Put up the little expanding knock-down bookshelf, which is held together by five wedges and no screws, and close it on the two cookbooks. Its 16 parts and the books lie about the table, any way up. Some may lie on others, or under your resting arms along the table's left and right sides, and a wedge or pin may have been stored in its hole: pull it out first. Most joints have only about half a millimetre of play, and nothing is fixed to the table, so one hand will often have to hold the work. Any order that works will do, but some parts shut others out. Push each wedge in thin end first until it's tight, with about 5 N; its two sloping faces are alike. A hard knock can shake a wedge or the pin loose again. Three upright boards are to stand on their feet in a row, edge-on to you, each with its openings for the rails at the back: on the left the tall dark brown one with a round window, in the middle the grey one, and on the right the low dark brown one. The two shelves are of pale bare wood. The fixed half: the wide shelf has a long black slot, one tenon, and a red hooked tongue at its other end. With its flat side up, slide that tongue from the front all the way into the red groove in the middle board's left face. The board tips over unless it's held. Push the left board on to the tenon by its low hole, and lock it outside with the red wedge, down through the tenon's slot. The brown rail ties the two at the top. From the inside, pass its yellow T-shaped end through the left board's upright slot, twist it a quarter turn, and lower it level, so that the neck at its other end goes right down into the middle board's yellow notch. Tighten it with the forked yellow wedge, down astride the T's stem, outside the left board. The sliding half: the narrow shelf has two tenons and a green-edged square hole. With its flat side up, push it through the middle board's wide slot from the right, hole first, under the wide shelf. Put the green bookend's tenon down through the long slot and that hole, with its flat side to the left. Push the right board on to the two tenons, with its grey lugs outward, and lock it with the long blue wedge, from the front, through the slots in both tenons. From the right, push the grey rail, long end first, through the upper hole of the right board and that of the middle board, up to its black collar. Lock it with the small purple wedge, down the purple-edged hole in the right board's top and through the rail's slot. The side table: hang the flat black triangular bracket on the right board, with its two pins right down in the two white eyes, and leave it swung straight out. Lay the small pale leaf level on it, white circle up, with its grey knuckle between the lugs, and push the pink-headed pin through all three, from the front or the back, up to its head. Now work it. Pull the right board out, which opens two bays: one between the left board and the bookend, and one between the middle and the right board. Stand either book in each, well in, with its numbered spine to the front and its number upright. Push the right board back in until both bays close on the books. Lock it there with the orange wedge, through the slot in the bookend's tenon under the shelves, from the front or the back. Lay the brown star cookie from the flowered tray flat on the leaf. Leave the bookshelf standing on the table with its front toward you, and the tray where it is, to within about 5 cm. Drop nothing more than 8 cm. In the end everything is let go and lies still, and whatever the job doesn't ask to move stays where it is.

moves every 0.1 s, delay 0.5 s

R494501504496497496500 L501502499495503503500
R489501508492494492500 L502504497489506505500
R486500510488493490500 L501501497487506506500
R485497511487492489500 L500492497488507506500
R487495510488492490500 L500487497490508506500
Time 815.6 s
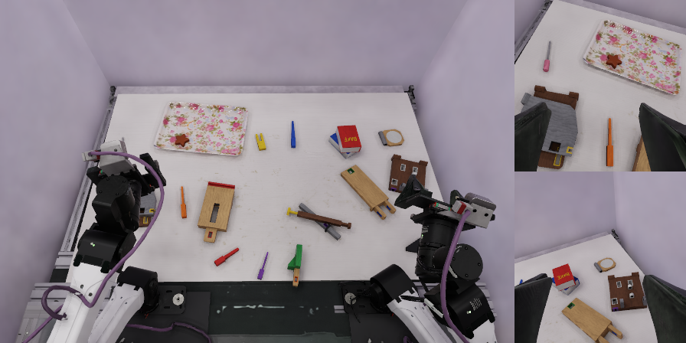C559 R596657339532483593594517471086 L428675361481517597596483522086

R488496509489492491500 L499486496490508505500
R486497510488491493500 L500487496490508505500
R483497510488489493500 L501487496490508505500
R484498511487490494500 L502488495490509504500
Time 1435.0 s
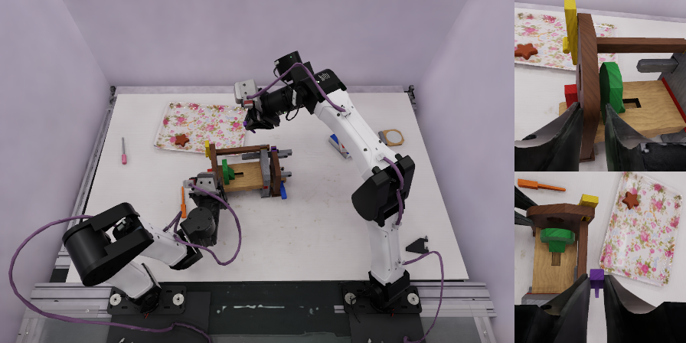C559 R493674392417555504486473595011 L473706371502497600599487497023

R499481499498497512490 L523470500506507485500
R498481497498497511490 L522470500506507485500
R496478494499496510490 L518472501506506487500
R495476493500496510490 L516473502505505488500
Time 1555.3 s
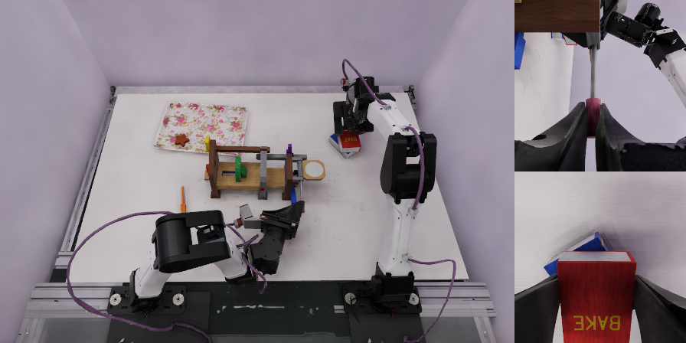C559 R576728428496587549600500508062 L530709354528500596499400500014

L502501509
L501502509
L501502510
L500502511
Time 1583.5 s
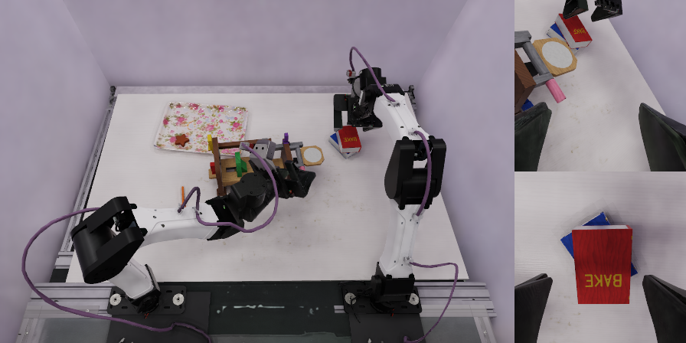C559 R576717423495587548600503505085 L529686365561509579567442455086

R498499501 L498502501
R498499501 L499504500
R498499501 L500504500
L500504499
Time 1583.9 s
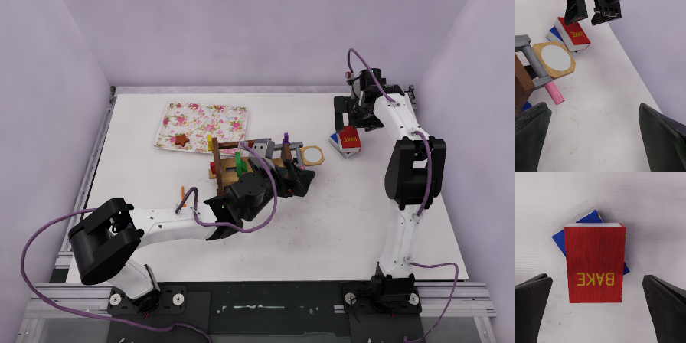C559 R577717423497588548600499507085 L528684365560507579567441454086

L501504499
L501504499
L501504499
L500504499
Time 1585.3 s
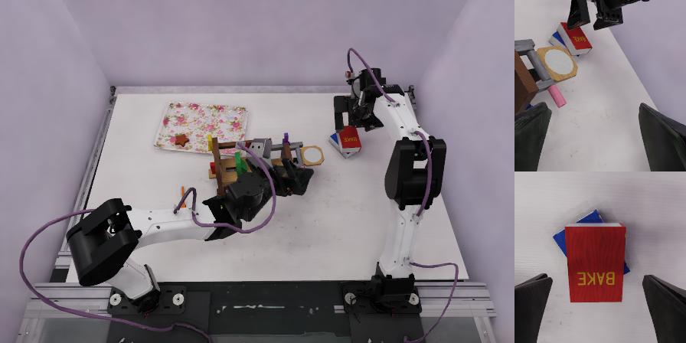C559 R577716423497587548600499507085 L527683366559506581567441455086

R499533506497499500500 L489484506508506511500
R499539503495499500500 L490480505508506510500
R499539499493499500500 L493479503507506508500
R499537497493499500500 L495480503507505507500
R499534496493499500500 L495479504507505506500
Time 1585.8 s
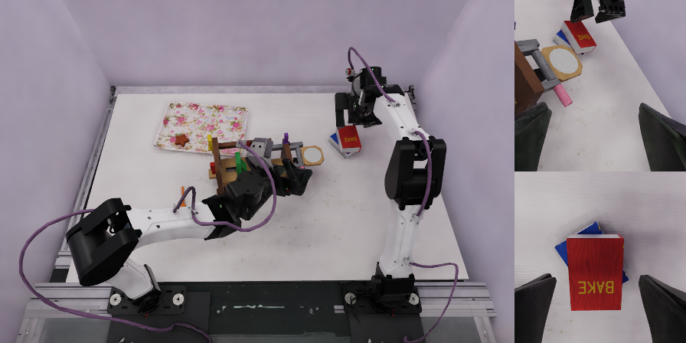C559 R577715426497585553600499507078 L526685367559508580570445454086

R499533497494499500500 L495476505507505506500
R499534497494499500500 L494473505508505505500
R499535497494499500500 L494471505508505505500
R499533495493499500500 L496474503507505504500
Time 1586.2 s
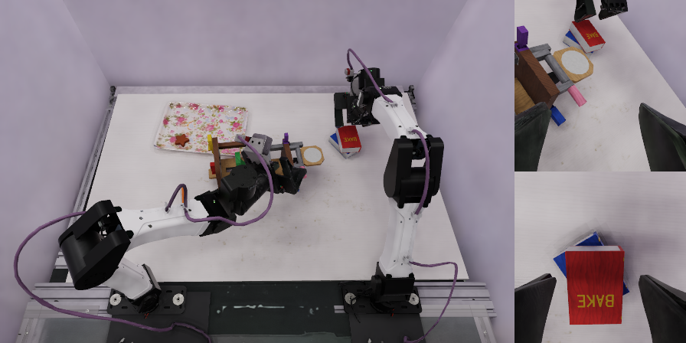C559 R576718429497584554600499507078 L523685368562511578573454449086

R499532494493499500500 L498477502506504502500
R499531493493499500500 L499479502505503501500
R499529493493499500500 L499480502504502500500
R499529493494499500500 L499480502503501499500
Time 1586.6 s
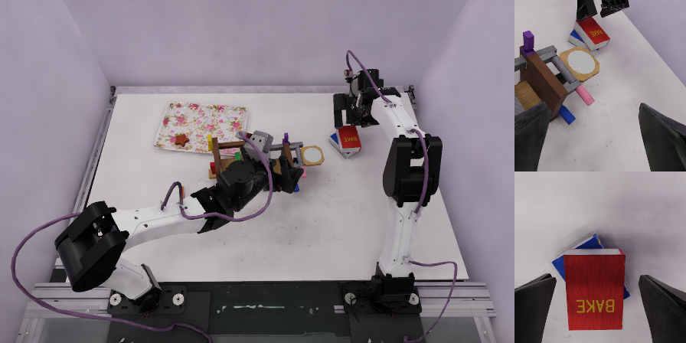C559 R576719429497584554600499507078 L521684369563512576574461445086

R499529493494499500500 L499480502503501499500
R499527493494499500500 L499480502503501498500
R499520494495499500500 L500486501503501499500
R499509497 L500495501
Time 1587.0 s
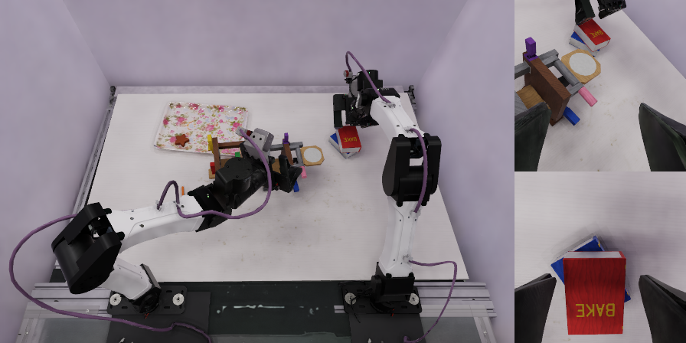C559 R576720430497584554600499507078 L520683369565513575574464442086

L501502500
R499496500 L501504500
R499496500 L500504500
R499496500 L501503500
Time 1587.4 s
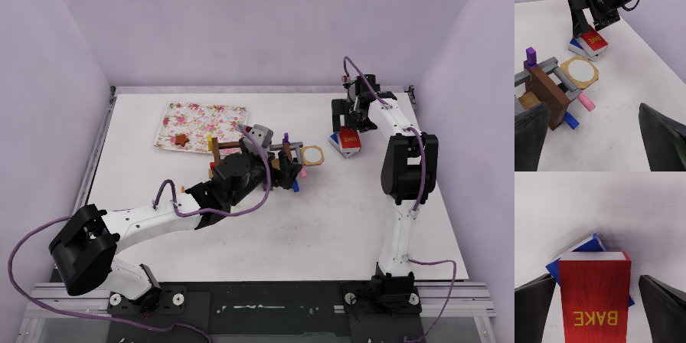C559 R576726429497586550600499507078 L520678370566510575573465441086

R500496500 L500503501
R500496500 L501502500
R500496500 L501503500
R500496500 L500503500
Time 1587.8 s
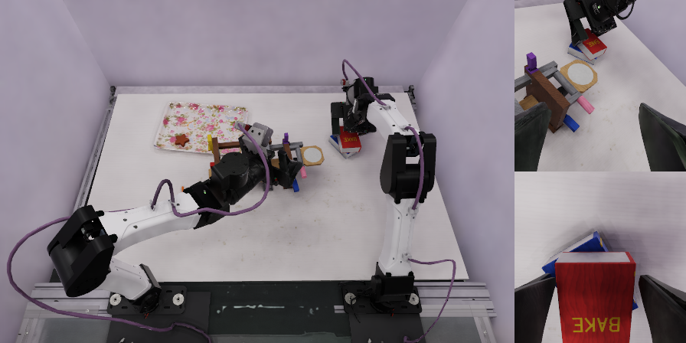C559 R576728428497587549600500507078 L520677370566509575572466440086

R501496500 L500502501
R500496500 L500502500
R501496500 L500502500
R501496500 L500502500
R501497500 L500502500
R500497500 L500502500
R500497500 L500502500
R500497500
R501497501
R500497500
R500498500
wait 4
R500501500500500500460
R500501500500500500460
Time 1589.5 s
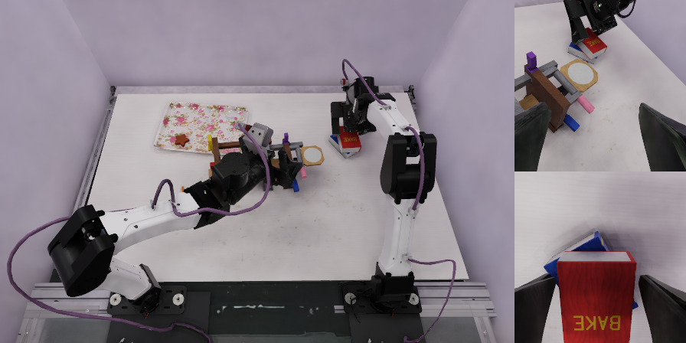C559 R576728428497587549600500507078 L520677370566510574573466440086

R500501500500500500460
R500500500500500500460
R500500500500500500460
R500500500500500500460
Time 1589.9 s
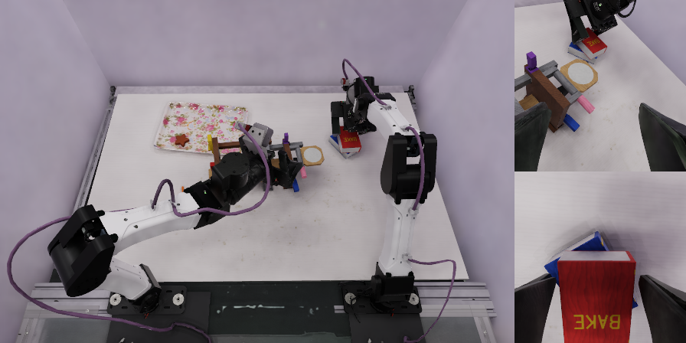C559 R576727428497587549600500507067 L520677370566510574573466440086

R500500500
hold
hold
hold
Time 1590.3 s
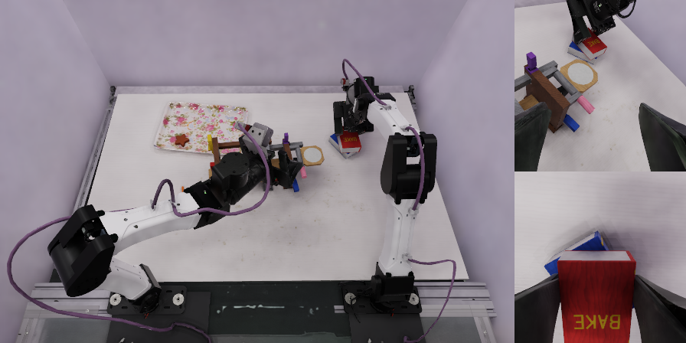C559 R576727428497587549600500507062 L520677370566510575572466440086

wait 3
R499490495497501501490 L497493499502503506500
R497479489494502502490 L494485498504507512500
R491466489494505505490 L491480498507508514500
R484454492496508508490 L490469498510509512500
R479447497500510511490 L490464497512510509500
R473448496501512513490 L490469496511510508500
R470449493501514515490 L490473497511509508500
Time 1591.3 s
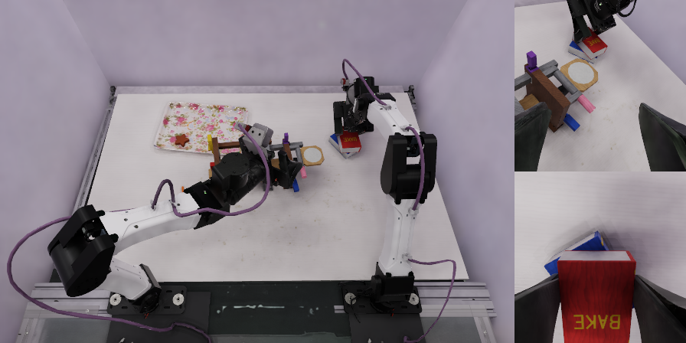C559 R576727427497588548600500507062 L520679369566513574573468440086

R469449494501516517490 L490476496511509508500
R466449493501517519490 L490475495512510508500
R465449493502517520490 L489473496512510508500
R469456492501515518490 L490474496512509507500
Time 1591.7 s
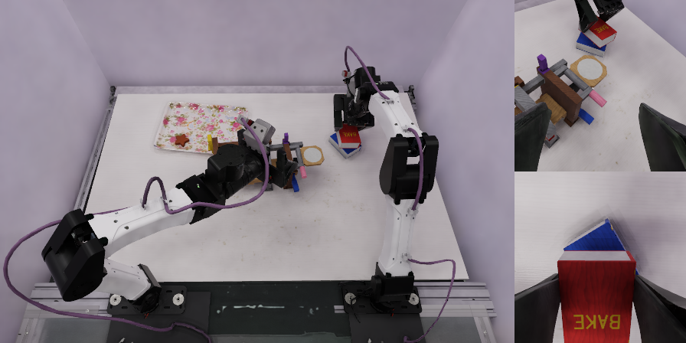C559 R572716426494589546600506502062 L516675370569515570572480433086

R468457490500515519490 L490474495512510507500
R466457490500516520490 L489475494513510508500
R472463492500514517490 L491476494511509507500
R469462490499515519490 L490475494512509507500
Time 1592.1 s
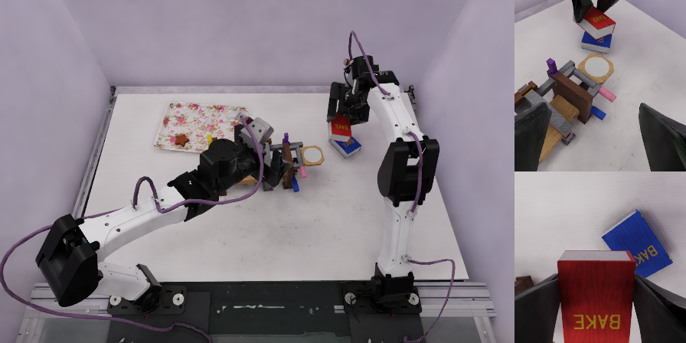C559 R564707424488587547598518492062 L514674370572516568569489429086

R466461488499516520490 L489475493513510507500
R473467491499514517490 L491477494512509506500
R470465488498514519490 L489476493513510506500
R468467484496514521490 L490477491513511507500
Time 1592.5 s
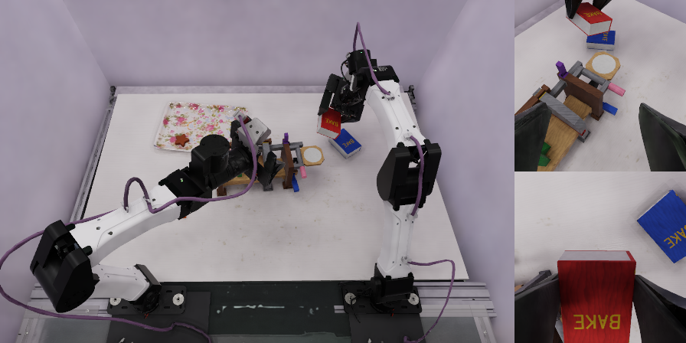C559 R555698421482586548593531480062 L510672370575517564565500424086

R475476487495512517490 L491479492511509506500
R473478483493513518490 L490479492512510506500
R469478480492513520490 L490478491513510506500
R474484483492511517490 L492480492512509505500
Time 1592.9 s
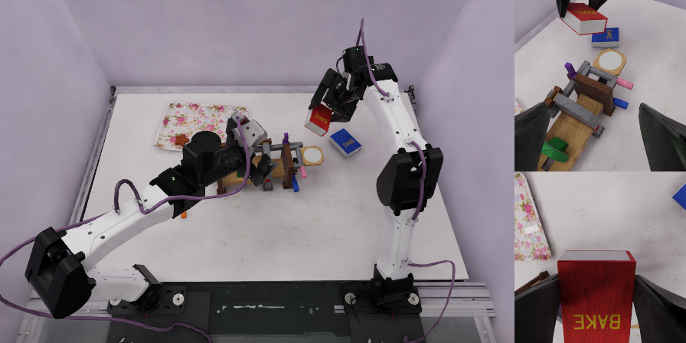C559 R547690418475583550585544469062 L507670369577517561560511421086

R472480479492511519490 L491479491513509506500
R470477479492512520490 L492480489513510506500
R475481481493510517490 L492482491511509506500
R472478480493510519490 L491482491512510505500
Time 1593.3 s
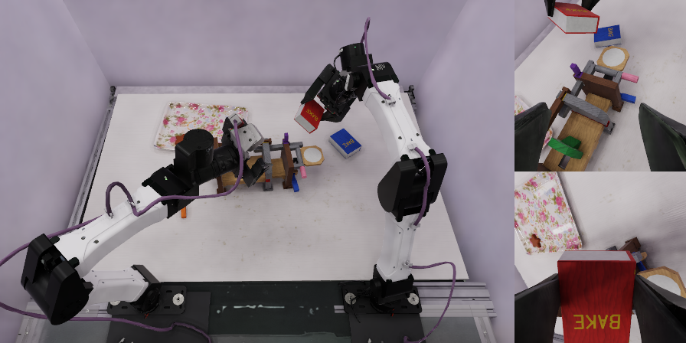C559 R539683413469581550574554460062 L504669369580518557554521418086

R470477478492510520490 L491482490513510506500
R474481481492510518490 L492481490512509505500
R472480477492509519490 L493482489512510505500
R472480476492509519490 L494482489512510505500
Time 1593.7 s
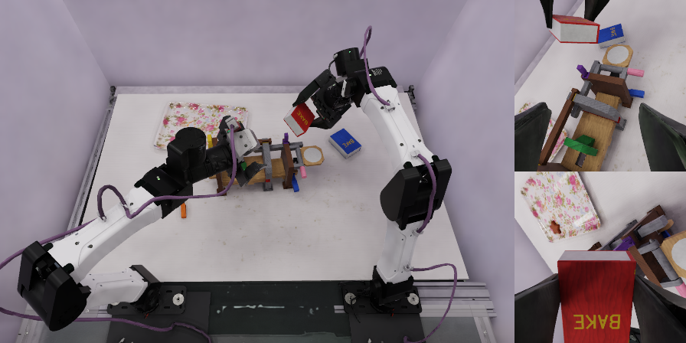C559 R531679404461580546560559447062 L501666367583517554547532418086

R475483477492508518490 L494483490512509505500
R477485479493507516490 L495482491512508504500
R481488484495506514490 L496481491511508503500
R484493487495505512490 L496482493510507502500
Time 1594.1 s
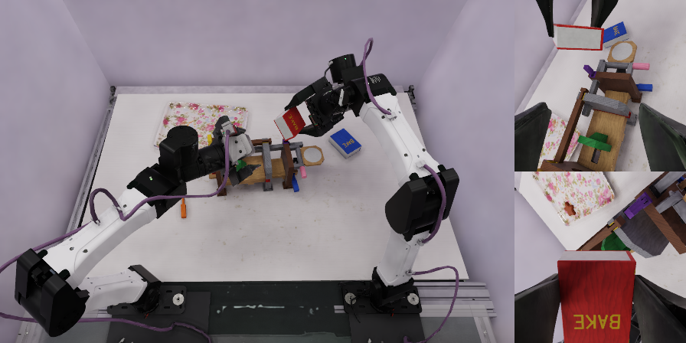C559 R525676397455578543550562439062 L499665367585517551541541418086

R486494489496504510490 L496483493509506502500
R489493496498503509490 L497484493507505501500
R490495499498504508490 L501485494507505501500
R492498501498504507490 L504486495506505501500
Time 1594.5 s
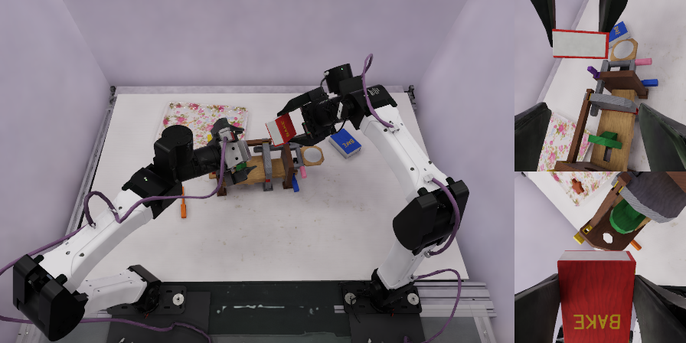C559 R519673387447575540537563432062 L497664365587517547533550420086

R492501501498504506490 L507487497506505502500
R492502500498504506490 L509488497506505502500
R492501500498504506490 L511487498506506501500
R493500501498504506490 L511487497506505501500
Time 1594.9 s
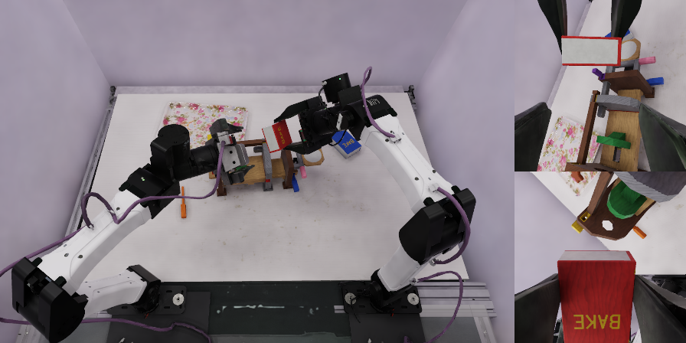C559 R517673383445574539533562429062 L497663365588516545530554422086

R493497503499504506490 L510485497506505500500
R494495505500503505490 L508482496506505499500
R494494506500502505490 L506480497506504499500
R495494506501502504490 L505480496505503498500
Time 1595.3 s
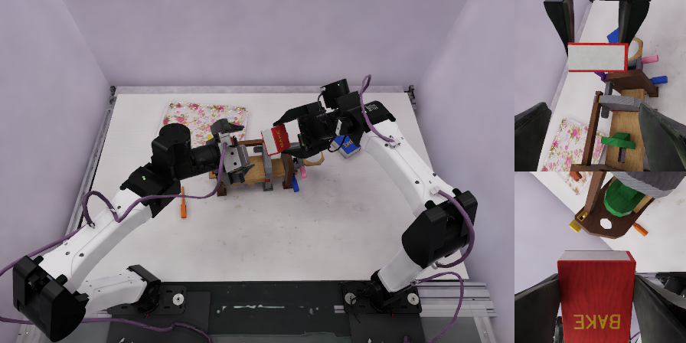C559 R516675381444574538529560426062 L497663366588517545528557423086

R495494506500501504490 L505480496505503498500
R495495505500501503490 L504482496504503498500
R496495504500501503490 L504484496504503499500
R496496504 L503490497503503499500
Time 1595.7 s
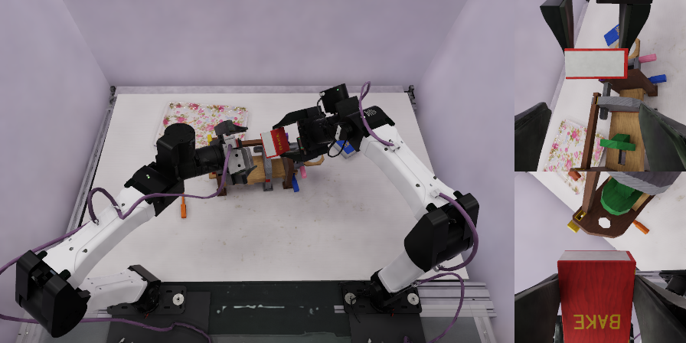C559 R516676380444573538527560424062 L499665366588519543526558423086

R497497503 L502497497
R498498502 L500502498
R498499502 L500503499
R499500502 L499503500
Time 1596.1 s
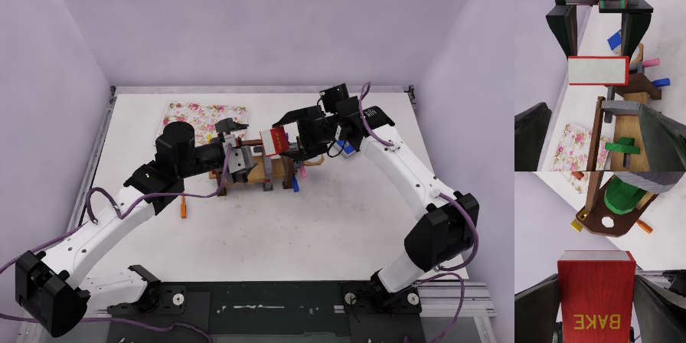C559 R515676381443572539525560424062 L499661366589516543525560425086

L499503500
L499503500
L499503500
L499503500
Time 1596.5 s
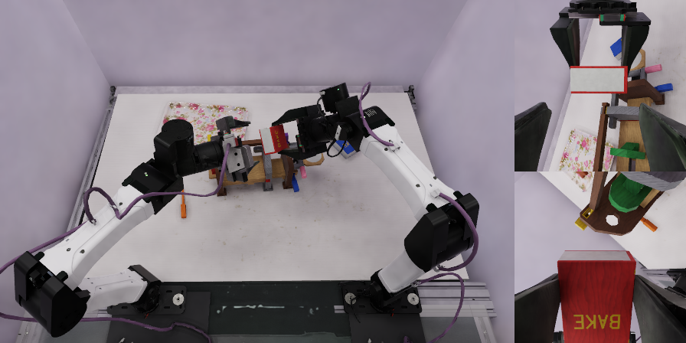C559 R515675381442571539523561424062 L500659366590514541524562425086

L499503500
L499503500
L499503500
L509503505499499500492
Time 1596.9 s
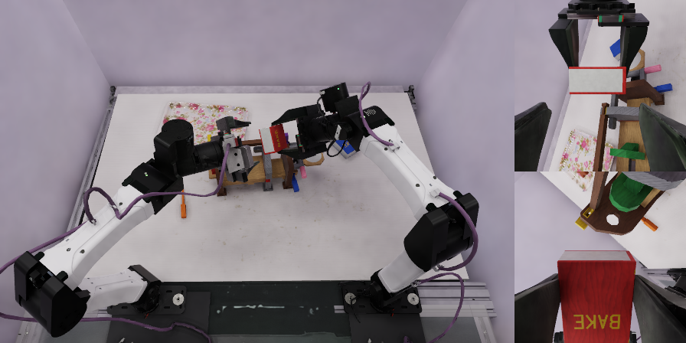C559 R514675381442571539523561424062 L500659365590514541524562425086

L516503509500499500492
L519502512500498499494
L519501514
L515494514501497498500
L513490512502498498500
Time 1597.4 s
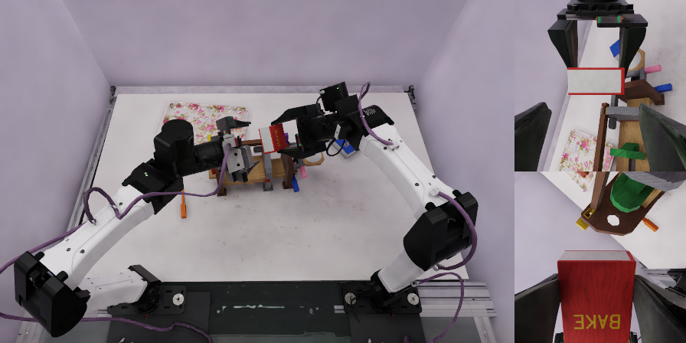C559 R514675382442571539523561424062 L500659365590514541524562425085

R498499497 L514489510501499497500
R496499495 L512489508502499497500
R494498493500497501490 L513489506502500497500
R493498492500496501490 L515489506502500497500
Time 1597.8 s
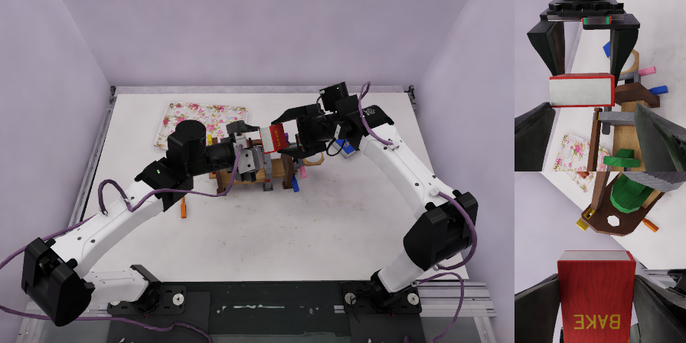C559 R515675382442571540523561424062 L505664367590517539522561424079

R493498492500496502490 L517489506501501497500
R493497492500495502490 L519490506501502497500
R491497490500494502490 L517489504501502496500
R490497489500493502490 L516489502502502496500
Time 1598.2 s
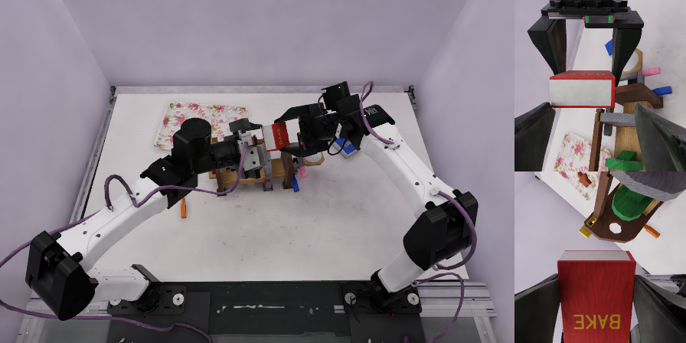C559 R516675384444572542521561423062 L507664369589518541522561424079

R488497488500493503490 L514489501502503496500
R488497487500492503490 L514488500502503496500
R488497487500492503490 L514488500502503496500
R488497487500492503490 L514488500502503496500
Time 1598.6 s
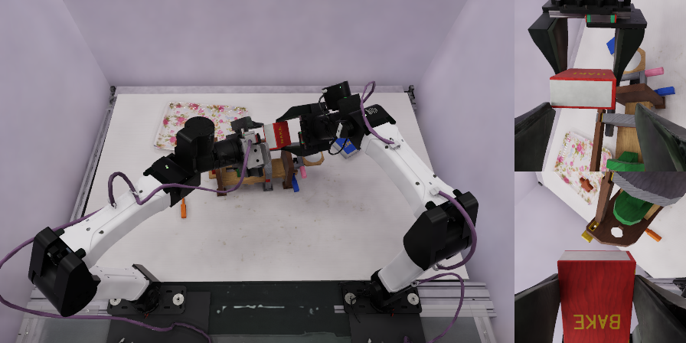C559 R518676385446572543520561423062 L508665371589519542523561424079

R488497487500492503490 L514488500502503496500
R488497487500492503490 L514488500502503496500
R488497487500492503490 L514489500502503496500
R488497487500492503490 L514488500502503496500
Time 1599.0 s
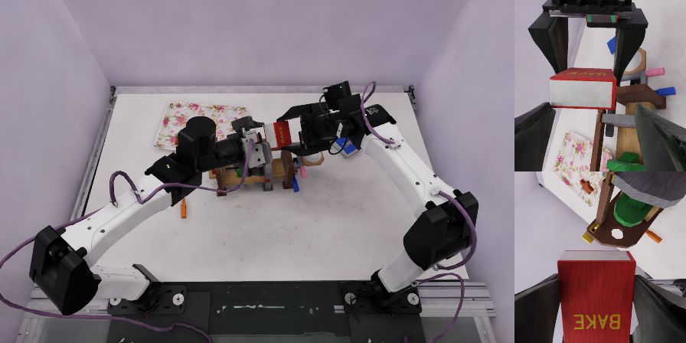C559 R518676385447572544519561423062 L508665371588519543524561424078

R488497487500492503490 L514488500502503496500
R488497487500492503490 L514488500502503496500
R488497487500492503490 L514488500502503496500
R488497487500492503490 L517488502502506495500
R488497487500492503490 L519488504503508494500
R488497487500492503490 L520488505503509494500
R486496486500492503490 L520489505503510494500
R484496484499490504490 L519490505502510494500
R482496482499489504490 L519491505502510494500
R480495481499488504490 L518491505502509494500
R479494479499487505490 L517490503502508495500
R477493478499486505490 L516489501502507495500
R476492477499486506490 L516488499502507496500
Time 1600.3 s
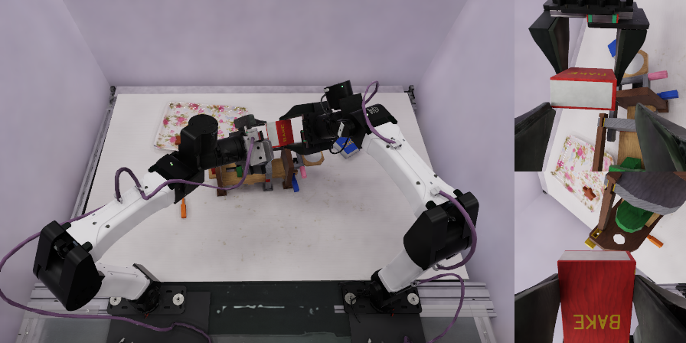C559 R520676387449573546518561422062 L509665373589518541523561424078

R476492476499486506490 L515488499502507496500
R476492476500486506490 L515488499502507496500
R476492476500485505490 L515489499502507496500
R476492476500485505490 L515489499502507496500
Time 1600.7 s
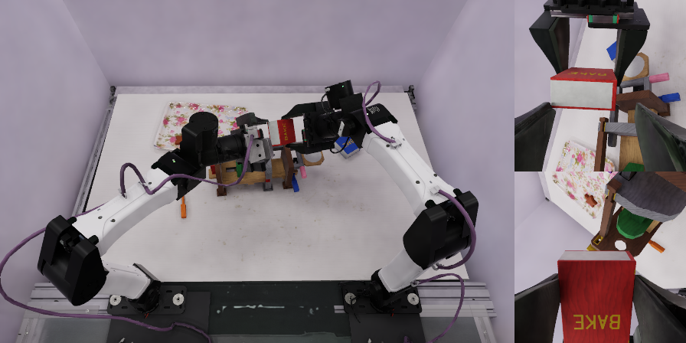C559 R521677388451574547516560422062 L510666374590517539522561424078

R476493476500485505490 L515489498502507496500
R476492476500485505490 L515489498502507496500
R476492476500485505490 L515489498502506496500
R476492476500485505490 L515489498502506496500
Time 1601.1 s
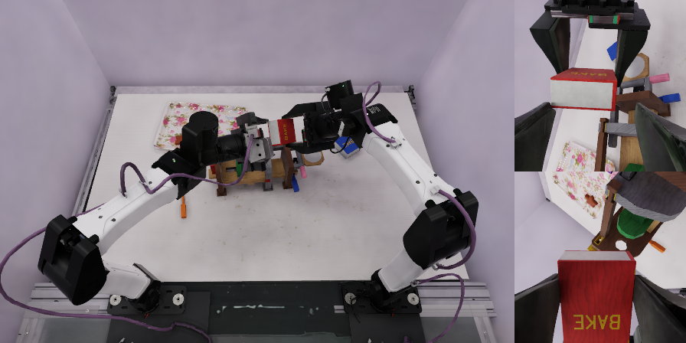C559 R521677388451574547516560422062 L510666375591517539522561423078

R476493476500485505490 L515489499502506496500
R476493476500485505490 L515489498502506496500
R476492476500485505490 L515489499502506496500
R476492476500485505490 L515489499502506496500
R476493476500485505490 L515489498502506496500
R476492476500485505490 L515489499502506496500
R476493476500485505490 L515489499502506496500
R476492476500485505490 L515489498502506496500
R476492476500485505490 L515489498502506496500
R476492476500485505490 L515489499502506496500
R476493476500485505490 L515489499502506496500
R476493476500485505490 L515489499502506496500
R476492476500485505490 L515489498502506496500
R476493476500485505490 L515489499502506496500
R476492476500485505490 L515489499502506496500
R476493476500485505490 L515489499502506496500
R476492476500485505490 L515489498502506496500
R476493476500485505490 L515489498502506496460
R476492476500485505490 L515489499502506496460
R476491478500486506490 L516490497502507496460
R476492476500485506490 L515490497503506496460
R476492476500484505490 L515490498503506496460
R475494472499482505490 L513488501504504496476
R477495472497485505490 L506491508503499498500
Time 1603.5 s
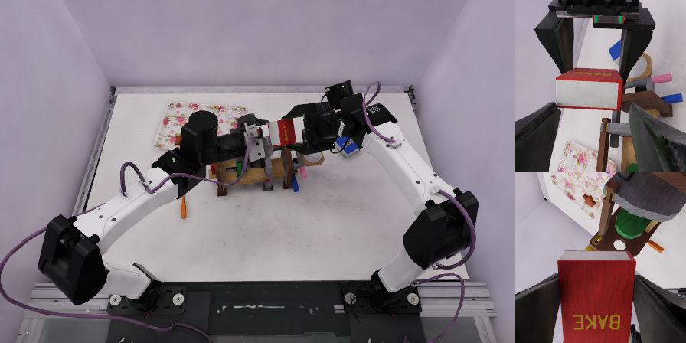C559 R521677388452574547515560422062 L510666375591516539522560423044

R484495478497489505490 L499499511501496500500
R489495483497492505490 L496507513498494502500
R495495489498495504490 L494512512497494503500
R502496496499499503490 L492517511495493505500
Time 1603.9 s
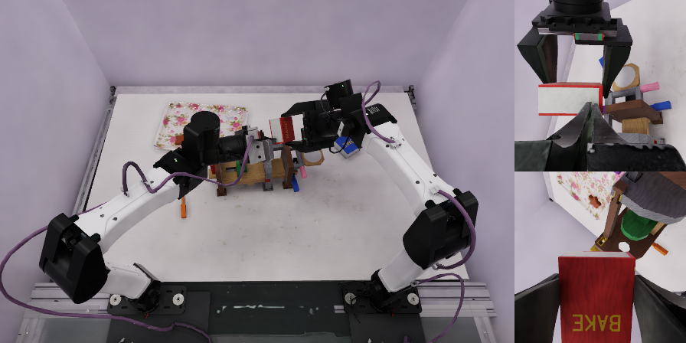C559 R520676388451573548517562424062 L514664371594514531517560422000

R504496498 L491519511495493505500
R504497499 L491519511495493505500
R504497499 L491520511495493505500
R504498499 L491520511494493505500
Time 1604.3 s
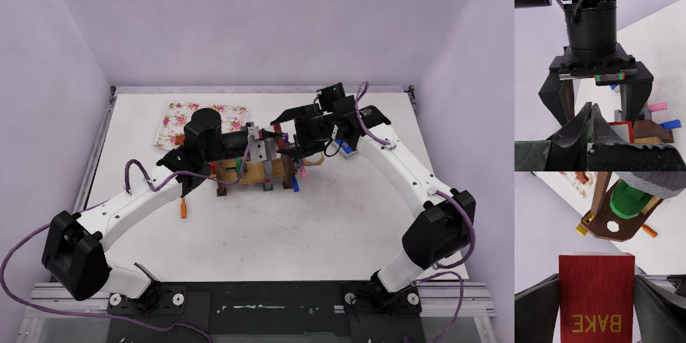C559 R514676383444572541524561425062 L517658371596507527517564425000

R503498498 L491520511494493505500
R502498498 L491520511494493505500
R502497498 L490519511495493505500
R502496499 L490518511495493505500
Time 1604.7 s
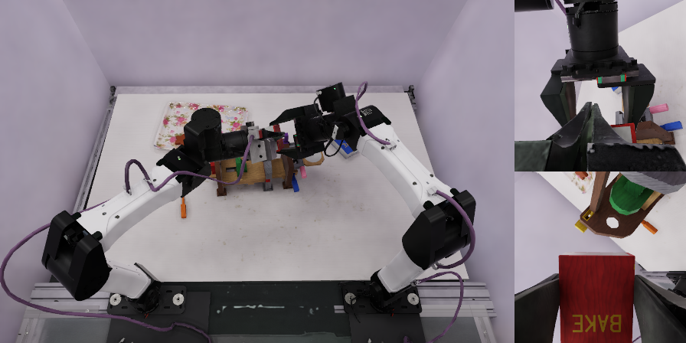C559 R513676382442572539524561424062 L517658370596506527517564425000

R502495499 L490518511495493505500
R501495499 L489518512495493505500
R501495500 L489518512495493505500
R501496500 L489518512495492505500
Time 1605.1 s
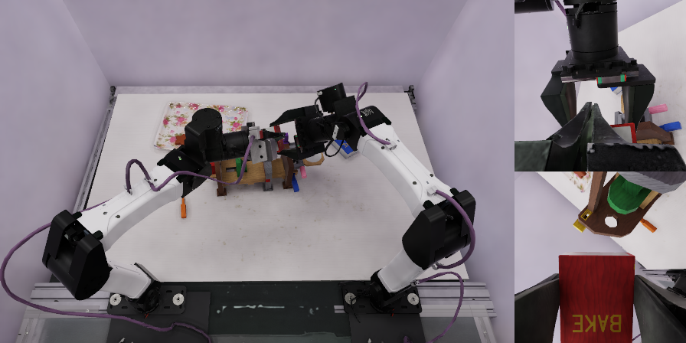C559 R514676382442572538524560424062 L518658370596507527516564425000

R501496500 L489518512495492505500
R501496500 L489518512495492505500
R501496500 L489518512495492505540
R501497501 L488519513495492505540
